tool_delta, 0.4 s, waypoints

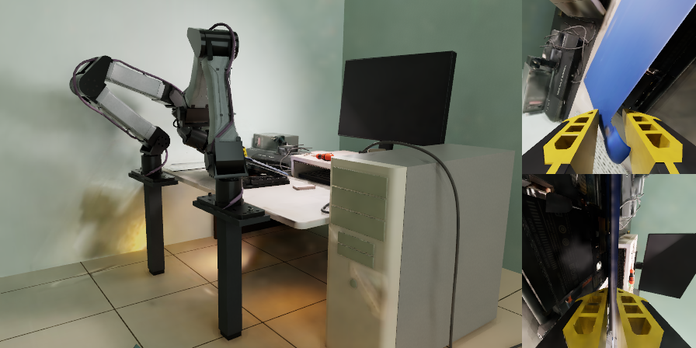R -56 195 1298, 80 40 44, 36 -92 18, 6. L -148 191 1448, 64 74 21, -35 53 -77, 30. Camera 278, 0 19 98, 100 0 0

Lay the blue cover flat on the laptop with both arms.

R499497501491499500494 L499508508499500505496
